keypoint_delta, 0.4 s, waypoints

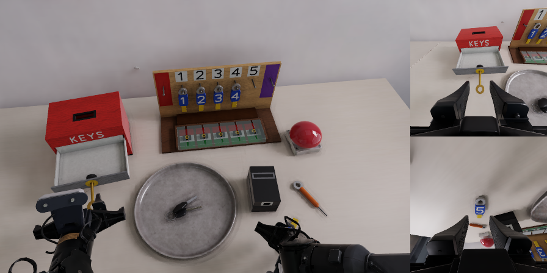R 195 642 203, 24 87 43, -87 -1 49, 44. L -258 574 263, -24 51 83, 97 5 25, 44. Camera 698, 0 79 61, 100 0 0

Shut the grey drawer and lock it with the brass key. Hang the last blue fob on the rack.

R510541525504498499495499503 L495552512504498502495495500
